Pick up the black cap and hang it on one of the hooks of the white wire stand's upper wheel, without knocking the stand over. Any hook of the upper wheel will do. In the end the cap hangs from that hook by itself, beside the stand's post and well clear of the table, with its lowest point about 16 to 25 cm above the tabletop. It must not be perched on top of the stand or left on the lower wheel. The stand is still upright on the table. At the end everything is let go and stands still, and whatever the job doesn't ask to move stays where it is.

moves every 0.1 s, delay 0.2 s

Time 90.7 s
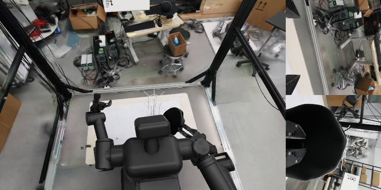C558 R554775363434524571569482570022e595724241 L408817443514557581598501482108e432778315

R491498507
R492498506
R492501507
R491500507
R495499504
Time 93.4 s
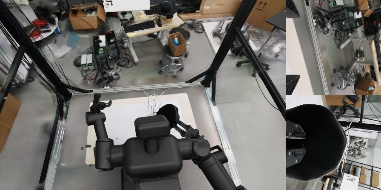C558 R547780370433523570568482571023e600731246 L408817443514557581598501482108e432778315

R505498494500500500526
R516490486500500500521
R525483478500500500511
R528471475499501499505
R526462476
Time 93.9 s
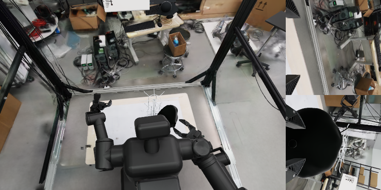C558 R553773364432522570568482571070e598724243 L408817443514557581598501482108e432778315

R514474486
R505494495
hold
hold
hold
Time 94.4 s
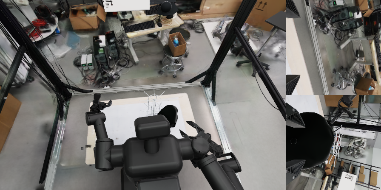C558 R558765359433523570568482571070e596712239 L408817443514557581598501482108e432778315

hold
hold
hold
hold
hold
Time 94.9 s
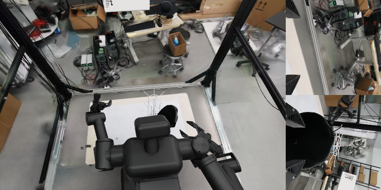C558 R558765359433523570568482571070e596712239 L408817443514557581598501482108e432778315

hold
hold
hold
hold
hold
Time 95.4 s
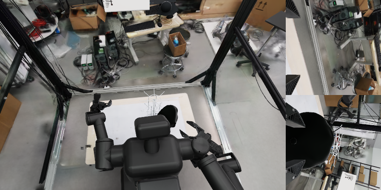C558 R558765359433523570568482571070e596712239 L408817443514557581598501482108e432778315

done
